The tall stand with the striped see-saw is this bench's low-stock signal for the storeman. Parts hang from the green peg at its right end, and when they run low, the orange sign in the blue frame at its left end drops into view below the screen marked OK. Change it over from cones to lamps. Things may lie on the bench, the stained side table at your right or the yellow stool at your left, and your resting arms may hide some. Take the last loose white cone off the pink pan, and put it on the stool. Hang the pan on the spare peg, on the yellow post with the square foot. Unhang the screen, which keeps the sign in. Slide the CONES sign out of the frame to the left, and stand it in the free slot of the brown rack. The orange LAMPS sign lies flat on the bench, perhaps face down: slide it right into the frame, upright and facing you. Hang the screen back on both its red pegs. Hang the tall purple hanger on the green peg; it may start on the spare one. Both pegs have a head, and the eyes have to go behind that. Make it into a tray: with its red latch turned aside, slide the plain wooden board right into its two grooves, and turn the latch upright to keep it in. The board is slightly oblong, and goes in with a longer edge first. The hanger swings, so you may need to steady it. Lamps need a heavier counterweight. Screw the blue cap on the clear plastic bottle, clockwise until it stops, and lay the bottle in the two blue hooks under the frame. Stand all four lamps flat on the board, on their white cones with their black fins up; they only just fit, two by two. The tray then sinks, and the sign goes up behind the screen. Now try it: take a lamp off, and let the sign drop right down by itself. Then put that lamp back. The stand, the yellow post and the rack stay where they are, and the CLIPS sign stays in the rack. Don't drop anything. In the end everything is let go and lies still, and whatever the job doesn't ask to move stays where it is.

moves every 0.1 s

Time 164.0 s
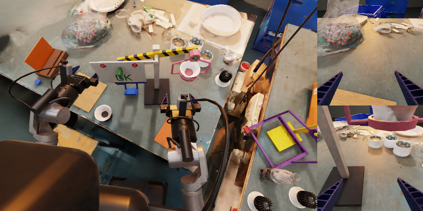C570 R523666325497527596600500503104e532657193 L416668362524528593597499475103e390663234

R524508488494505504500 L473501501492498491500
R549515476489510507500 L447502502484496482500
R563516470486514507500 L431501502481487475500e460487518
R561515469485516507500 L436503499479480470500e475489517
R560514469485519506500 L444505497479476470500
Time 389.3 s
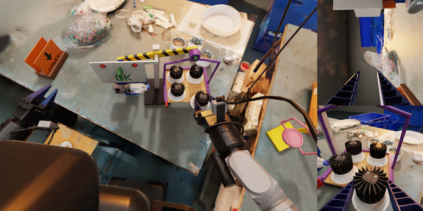C570 R544649314478531592597496525059e577591193 L400641321552501586499600499036e356636193

R501495492
R500495493500500499490
R501495494
R501496494
R501496494
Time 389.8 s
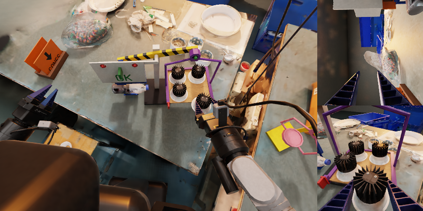C570 R545647310478532592597496525059e575590189 L400641321552501586499600499036e356636193

R500497496499500500490
R500498498
hold
hold
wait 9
R500504515
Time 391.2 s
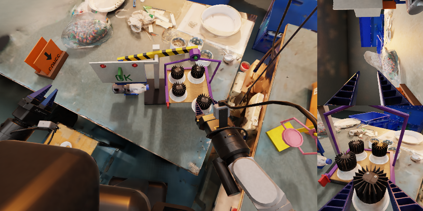C570 R545647310478533592597496525059e575588190 L400641321552501586499600499036e356636193

R500508528
R501506526
R501506521500500498490
R501506520
R501505519
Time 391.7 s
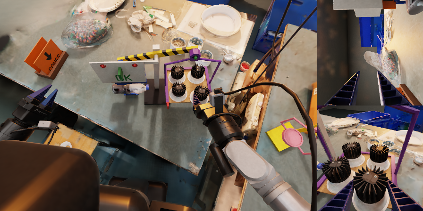C570 R544651322478533592597496525059e579589203 L400641321552501586499600499036e356636193

R502503513
R502503510
R502504510
R502503509
R502502508
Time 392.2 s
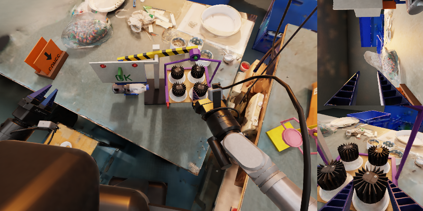C570 R544653326478533592597495525059e579591208 L400641321552501586499600499036e356636193

R502502506
R502502504
R502503503
R502503502
R501503501
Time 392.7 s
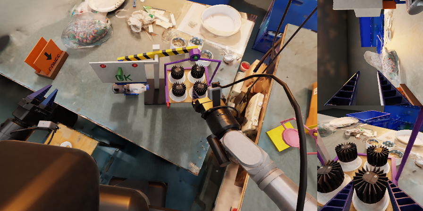C570 R544654328478533592597495525059e580593209 L400641321552501586499600499036e356636193

R500502502
R500502502501500500490
R501501502501500500514
R502501501500500500514
R502500501500500500511
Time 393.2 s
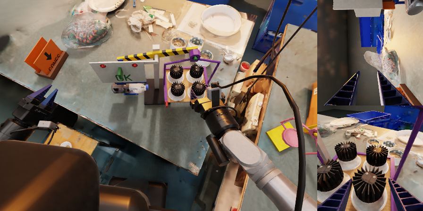C570 R544654328478532592597496525071e580595209 L400641321552501586499600499036e356636193

hold
hold
hold
hold
hold
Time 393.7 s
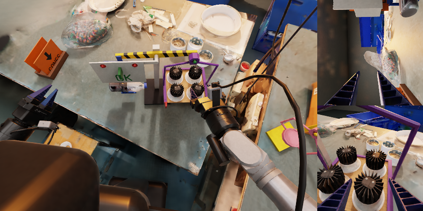C570 R544654328478532592597496525072e580595209 L400641321552501586499600499036e356636193

hold
hold
hold
hold
hold
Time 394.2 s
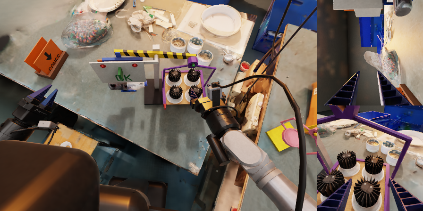C570 R544654328478532592597496525072e580595209 L400641321552501586499600499036e356636193

hold
hold
hold
hold
hold
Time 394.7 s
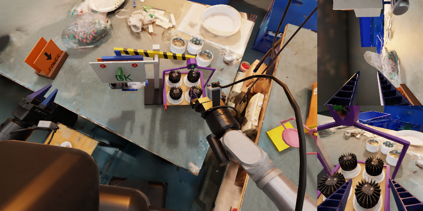C570 R544654328478532592597496525072e579594208 L400641321552501586499600499036e356636193

R503494486
R506488473
R506487470
R505488475
R504490480
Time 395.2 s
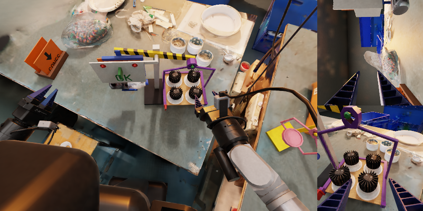C570 R547649317478532592597496525072e578590197 L400641321552501586499600499036e356636193

R502494489
R501496491
R501495490
R501495490
R500495492
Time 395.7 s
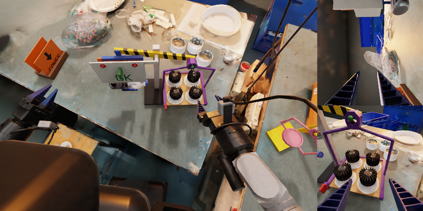C570 R549647312478532592597496525072e575590189 L400641321552501586499600499036e356636193

R500496493
R500496494
R500496494
R500497493
R500498496
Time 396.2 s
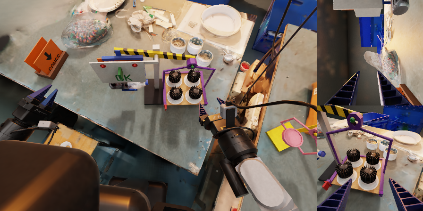C570 R549645309478532592597496525072e574589185 L400641321552501586499600499036e356636193

hold
hold
hold
hold
hold
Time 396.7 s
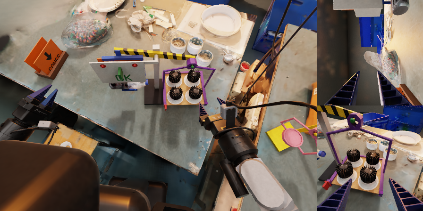C570 R549645309478532592597496525072e574589185 L400641321552501586499600499036e356636193

hold
hold
hold
hold
hold
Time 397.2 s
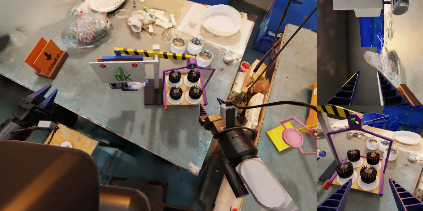C570 R549645309478532592597496525072e574589185 L400641321552501586499600499036e356636193

hold
hold
hold
hold
hold
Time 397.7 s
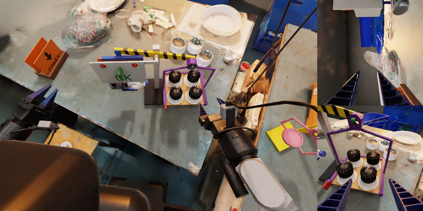C570 R549645309478532592597496525072e574589185 L400641321552501586499600499036e356636193

done
